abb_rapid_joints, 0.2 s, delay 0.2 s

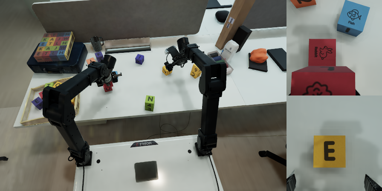R joints 4 119 102 -43 -10 -21, 514 -224 94, 42 23 -88, 47 -88 0, 77. L joints -26 100 80 -45 -19 -34, 401 183 121, 47 12 -88, 24 -97 -1, 43. Camera -193 4 843, 55 -3 -83, -8 -100 -2
T_ROB_R: MoveAbsJ [4.1,119.5,101.9,-43.0,-10.4,-20.8], vmax, fine, tool0;
T_ROB_R: g_MoveTo 76.9;
T_ROB_L: MoveAbsJ [-25.6,99.9,80.1,-45.5,-18.6,-33.7], vmax, fine, tool0;
T_ROB_L: g_MoveTo 42.8;

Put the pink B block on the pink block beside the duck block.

T_ROB_R: MoveAbsJ [5.2,124.7,104.5,-40.1,-9.9,-19.9], vmax, fine, tool0;
T_ROB_R: g_MoveTo 77.8;
T_ROB_L: MoveAbsJ [-23.0,102.6,82.2,-44.0,-17.7,-31.1], vmax, fine, tool0;
T_ROB_L: g_MoveTo 0.0;
